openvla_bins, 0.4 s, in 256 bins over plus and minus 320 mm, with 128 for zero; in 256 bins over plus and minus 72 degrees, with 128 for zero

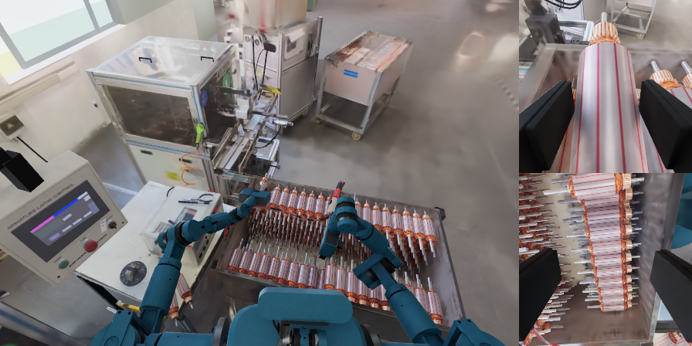R 257 302 1053, -5 69 73, -37 66 -65, 61. L 10 90 1444, 28 -28 92, 96 14 -25, 46. Camera 1202, -2 -70 -71

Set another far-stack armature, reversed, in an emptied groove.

128 128 128 128 128 128 218 121 110 126 132 125 131 0
